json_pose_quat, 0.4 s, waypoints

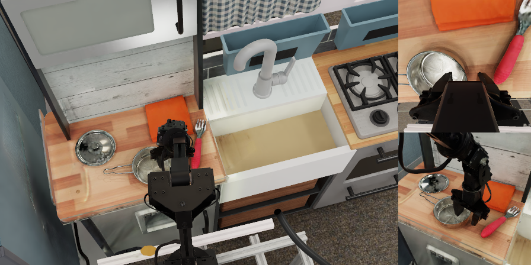R 264 -18 33, 1 11 -99, -13 -99 -11, 37. Camera -194 28 1100, 43 -11 -90, -24 -97 0
{"arm": {"position": [0.264, -0.018, 0.033], "rotation": [0.053, -0.996, 0.066, -0.002], "gripper": 0.037}}

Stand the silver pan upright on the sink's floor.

{"arm": {"position": [0.263, -0.018, 0.019], "rotation": [0.050, -0.997, 0.063, 0.006], "gripper": 0.000}}
